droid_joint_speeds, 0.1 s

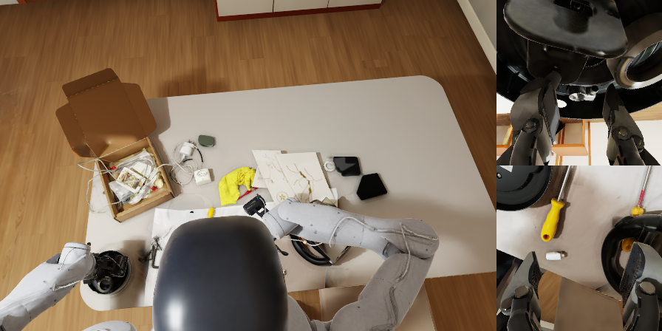R joints -12 -42 -1 -120 -17 40 79, 311 -133 145, 7 5 -100, 58 -82 0, 80. L joints 57 -5 -21 -100 88 -45 -22, 238 516 26, 2 17 -98, -99 12 0, 38. Camera 74 -46 1225, 41 -1 -91, -6 -100 -2

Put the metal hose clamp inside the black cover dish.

[0.00, 0.00, 0.00, 0.00, 0.00, 0.00, 0.00, 0.34, -0.09, 0.36, -0.10, -0.36, -0.24, -0.13, -0.08, 0.69]
